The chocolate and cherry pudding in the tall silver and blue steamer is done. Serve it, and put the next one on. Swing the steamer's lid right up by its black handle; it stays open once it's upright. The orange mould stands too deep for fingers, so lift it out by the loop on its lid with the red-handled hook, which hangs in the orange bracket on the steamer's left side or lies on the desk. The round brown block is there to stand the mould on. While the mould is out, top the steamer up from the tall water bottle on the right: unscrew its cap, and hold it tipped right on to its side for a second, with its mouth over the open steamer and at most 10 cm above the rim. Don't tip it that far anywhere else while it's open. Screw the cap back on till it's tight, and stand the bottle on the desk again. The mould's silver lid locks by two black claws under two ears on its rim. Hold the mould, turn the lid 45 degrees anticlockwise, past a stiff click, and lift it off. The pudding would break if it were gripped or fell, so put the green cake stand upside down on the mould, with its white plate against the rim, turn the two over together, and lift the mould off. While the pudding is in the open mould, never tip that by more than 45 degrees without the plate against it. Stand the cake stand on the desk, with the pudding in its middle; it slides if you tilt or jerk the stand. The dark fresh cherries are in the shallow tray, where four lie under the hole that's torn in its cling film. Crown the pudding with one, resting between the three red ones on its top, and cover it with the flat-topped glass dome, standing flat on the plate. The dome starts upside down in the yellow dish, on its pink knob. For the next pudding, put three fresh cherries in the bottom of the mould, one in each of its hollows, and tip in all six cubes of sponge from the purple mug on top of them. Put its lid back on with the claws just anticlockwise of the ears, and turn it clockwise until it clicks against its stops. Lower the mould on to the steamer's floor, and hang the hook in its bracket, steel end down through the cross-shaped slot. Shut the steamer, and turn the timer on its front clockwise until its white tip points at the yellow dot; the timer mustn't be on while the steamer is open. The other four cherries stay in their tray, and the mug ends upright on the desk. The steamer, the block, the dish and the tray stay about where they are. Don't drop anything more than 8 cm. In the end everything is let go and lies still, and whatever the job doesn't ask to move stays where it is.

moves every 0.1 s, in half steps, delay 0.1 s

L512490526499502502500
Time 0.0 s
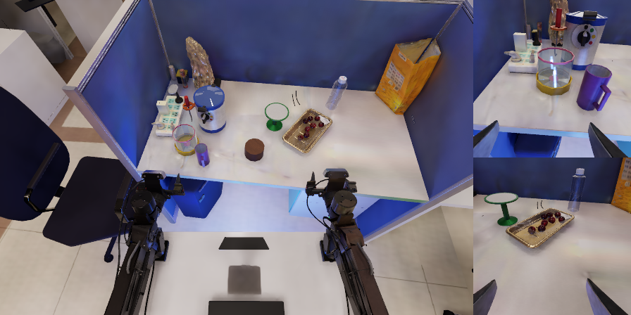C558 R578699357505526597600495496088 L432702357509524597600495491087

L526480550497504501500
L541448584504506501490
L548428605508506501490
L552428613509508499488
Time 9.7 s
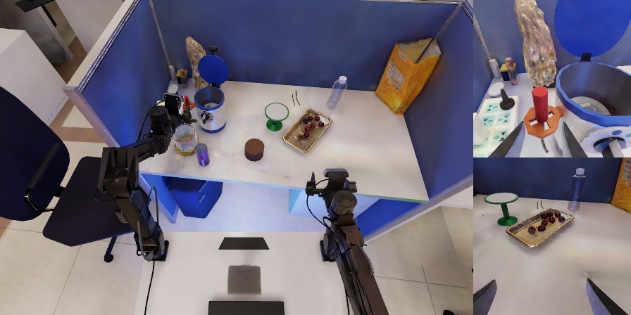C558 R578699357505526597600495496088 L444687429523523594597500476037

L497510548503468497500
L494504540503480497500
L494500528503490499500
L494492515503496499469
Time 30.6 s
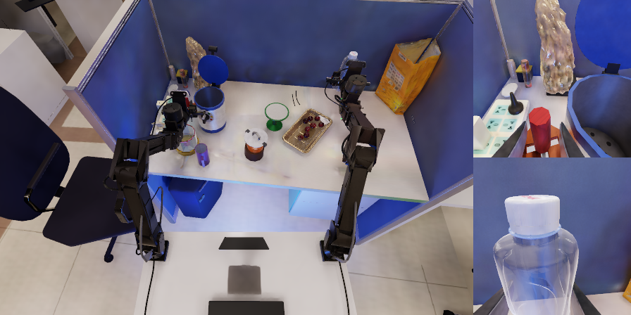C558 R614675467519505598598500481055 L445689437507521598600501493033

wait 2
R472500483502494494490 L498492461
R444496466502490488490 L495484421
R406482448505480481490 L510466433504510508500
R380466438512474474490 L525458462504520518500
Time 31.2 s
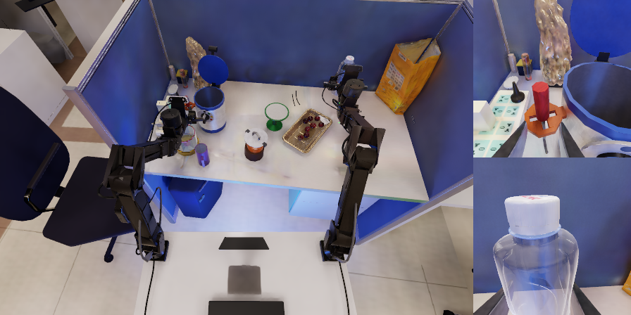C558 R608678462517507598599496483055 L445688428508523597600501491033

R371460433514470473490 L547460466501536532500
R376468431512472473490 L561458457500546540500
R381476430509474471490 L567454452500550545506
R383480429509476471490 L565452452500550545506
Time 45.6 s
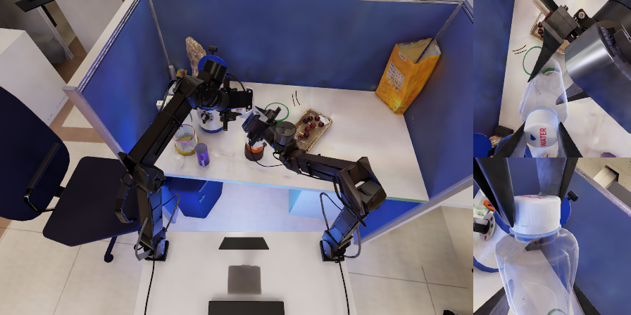C558 R510671404446505584560432543055 L501658396556574538489552415031

L504500501540548525490
L504500501526532516520
R496502499 L503502499515518510520
L503500499505506504513
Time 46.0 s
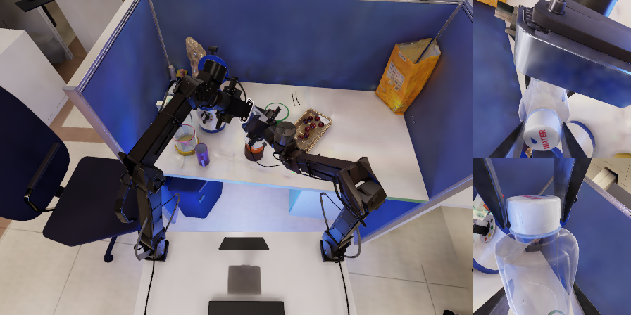C558 R509670403444504583559432544055 L502658397556573538462564433042

R517504511498510499490 L503498499
R517504511498510499490
R514504509498508499490
R509504505
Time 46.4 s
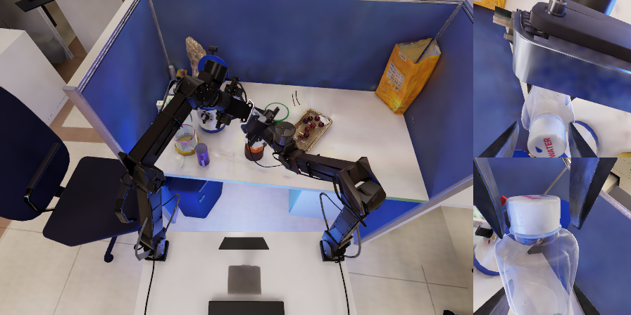C558 R509670403444504583559432543055 L502658397556573539461565435049

R504502501
hold
hold
hold
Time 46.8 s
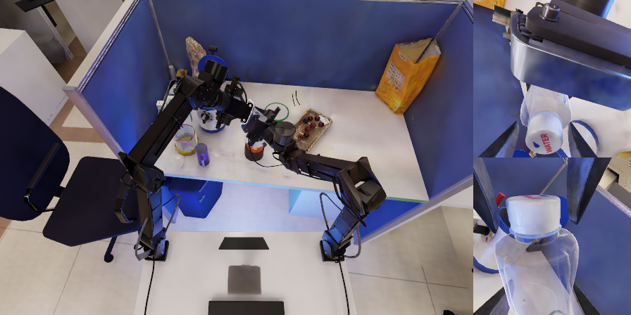C558 R509671403445505584560432543055 L502658397556573539460565435049

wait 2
L478472483
L454442468
R528498517500506506490 L459466461500490487506
R557496536498512512490 L479508460499482474506
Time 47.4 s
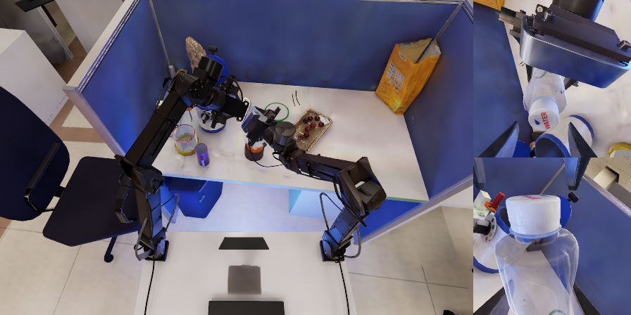C558 R511670404446505584560433542055 L496653392555573540463564433052

R595494559497520520490 L497544463496470458513
R611494569497524526490 L499550461499462446510
R616494573496524528490 L499544461501458441512
R617494571496522528490 L499540468503454439508
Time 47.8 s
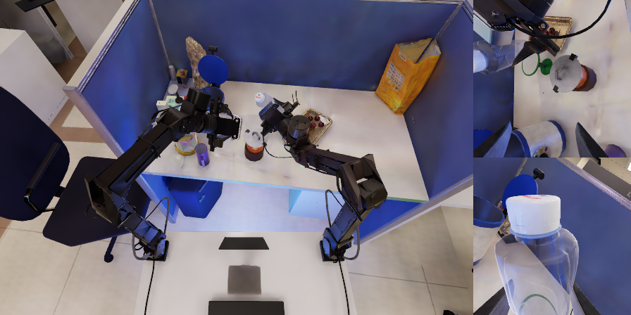C558 R529669415459501591574441533055 L493666382562563547490566425065

R615494570496520528490 L505542476501452441509
R614498572495522530490 L506542483499452440506
R614502572495522530490 L514542492500452438508
R614506572495522530490 L518542498500452438505
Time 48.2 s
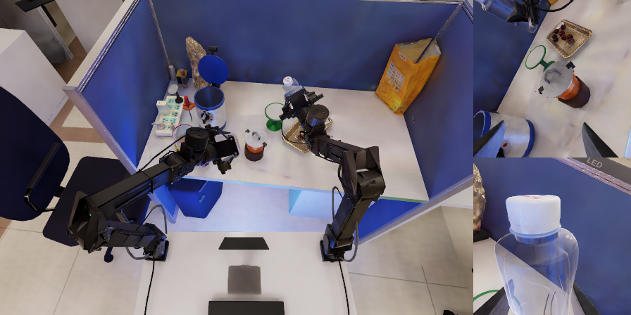C558 R553668430476497597587456520055 L494680375563543565533560427077

R617514571494522528490 L524540509501452439507
R617520571491522529490 L530542517500452438505
R616528573491522529490 L536542524500452438505
R618532574491524529490 L541542528500452438500
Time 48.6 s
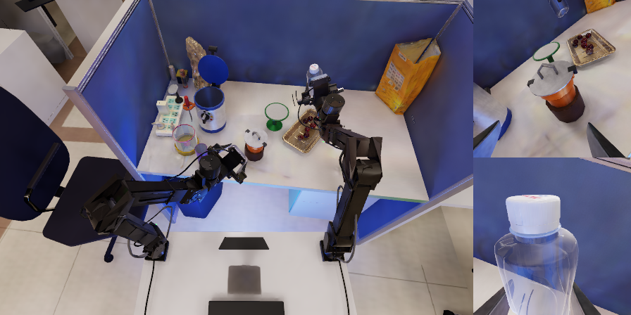C558 R577668444493497600596472506055 L499694374553526581570541441085

R618534572491524529490 L542544531500452438500
R621534571493526530490 L543542533500450436500
R617536569493526530490 L531528526501460447500
R616538567493524530490 L519520518500470460500
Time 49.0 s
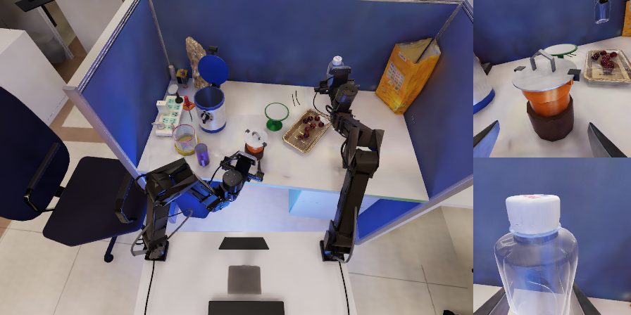C558 R600673459510500600599489490055 L509706379534514593593513464087

R578558544492516521490 L506504513501484475500
R543576522495508513490 L499496504502492490500
R510594512497502507490 L497490503502496494500
R495598509 L497494501
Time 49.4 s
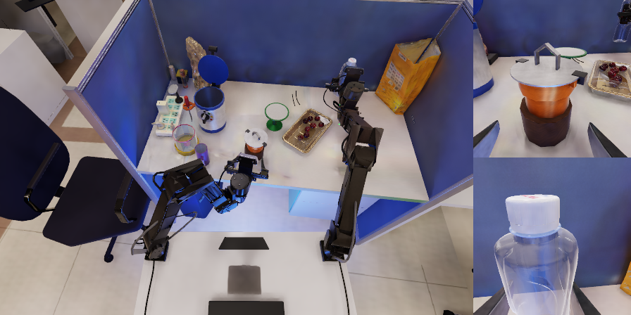C558 R615685466521505598598499479055 L511709380526510596596501474087

R492586504 L497494501
R494576500 L497494501
R496552500 L497496501
R498532499
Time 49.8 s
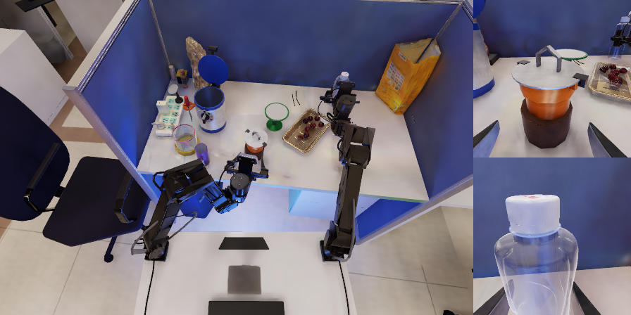C558 R614702467520506598598500480055 L511708381526509596597500474087

R498516499
R498512499
R496510499502498501534
R498508499499498502534
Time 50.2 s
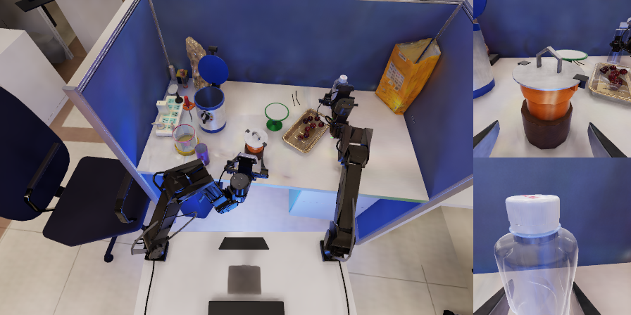C558 R614704467520504598598500480059 L511708381526509596597499474087

R498514499497498501524
R497534497490498503506
R497536497488498504500
R497538497488500504500
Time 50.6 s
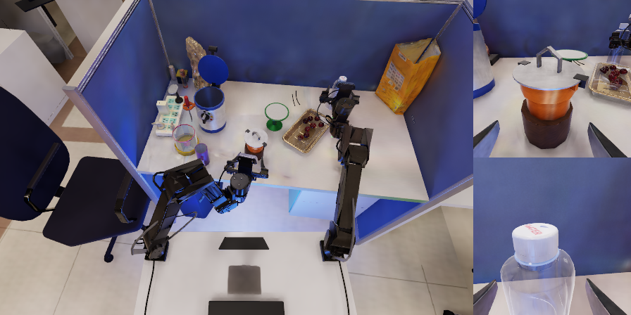C558 R614701467520499598598500480087 L511708381526509596597499474087

R499534497489500502500
R498522499493500502500
R498516499
R498512499
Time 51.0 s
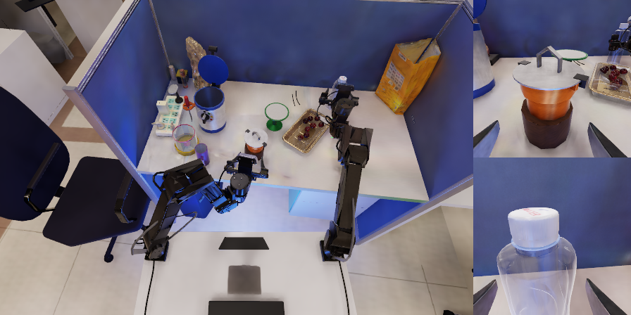C558 R614704467520504598598500480087 L511708381526509596597499474087

R498510499
R500506500
R500506500
hold
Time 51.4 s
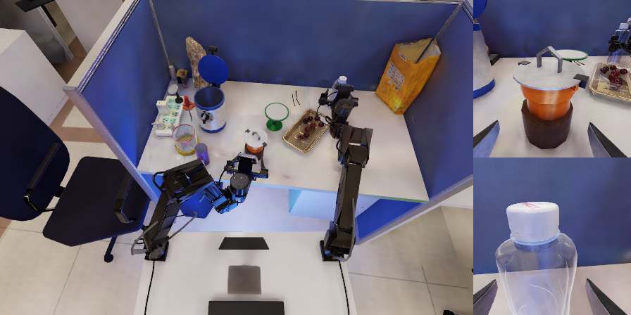C558 R614705467520505598598500480087 L511708381526509596597499474087

hold
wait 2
L511512528507500498500
L520522556514498497500
L523522570511500500500
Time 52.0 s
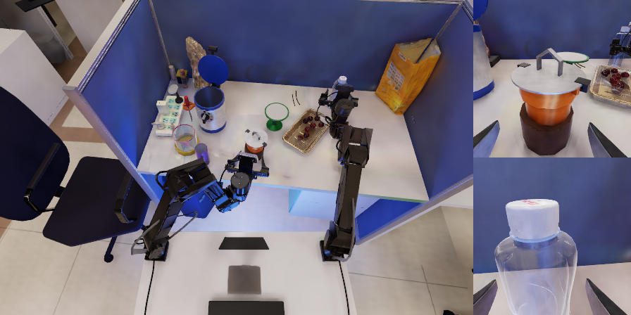C558 R614705467520505598598500480087 L511709384524506597597499476087

L522508572506502500500
L522502555
L518512539
L513514516499504504467
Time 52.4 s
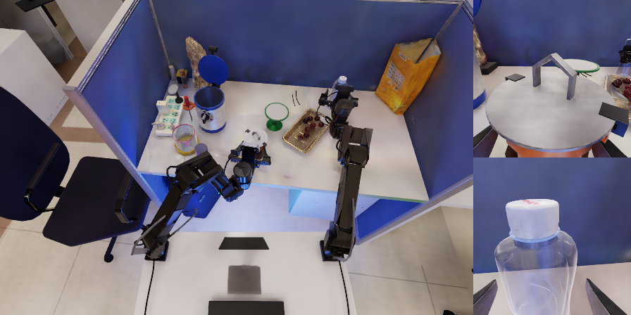C558 R614705467520505598598500480087 L514710397523501597597498477087

L507512503499502504467
L503510499499500504481
L500510500499498504488
L500510500499498504488
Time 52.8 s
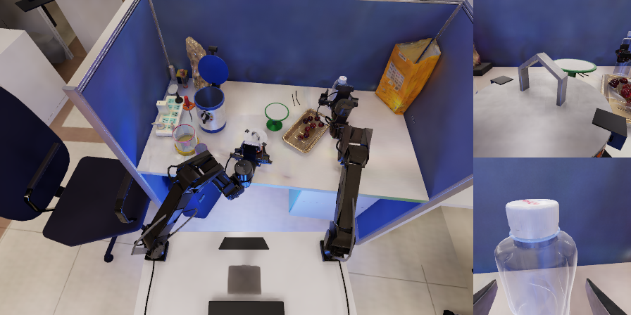C558 R614705467520505598598500480087 L516710398525501597597498475067

L500510500499500504488
L500510500
L500510500
L497510501
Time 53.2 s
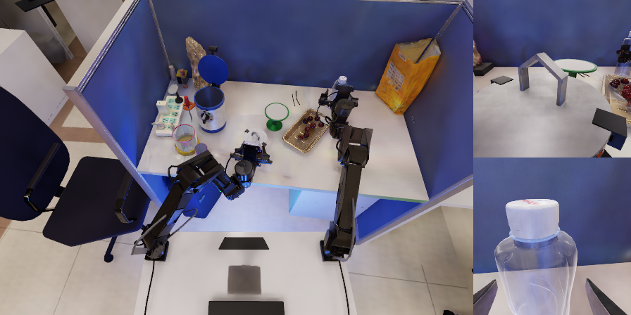C558 R614705467520505598598500480087 L516710398525501597597498475067

L497510501
L497508501
L500508500
L500508500
L500508500
L500508500
L500508500
L501506498
L501506498
L501506498
L501506498
L500504500
L500504500
L501504498
L501504498
L500504500
L500504500
L500504500
L500504500
L500504500
R494498470 L500484500
R487496442 L500462500
R484478428 L498452493500518500490
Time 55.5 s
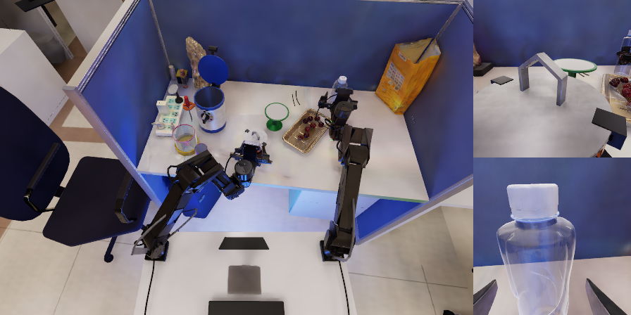C558 R613708463520508598598500480087 L516710398526503597597500474067

R486462429509500499500 L501442485504536495490
R451454426503482497500 L506430485507548488490
R414450421496466494500 L513416483510552485490
R393440420493454491494 L519406484511556481490
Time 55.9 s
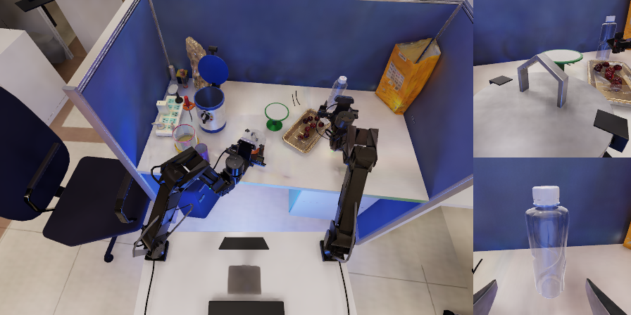C558 R607705447515509598599501485087 L514710396546512588588504454067

R390444418493452491494 L521396482515556476490
R393458415488454491492 L519390484518554475490
R395464414486456491495 L517390483518554475490
R393464413486454491494 L515394482520556475490
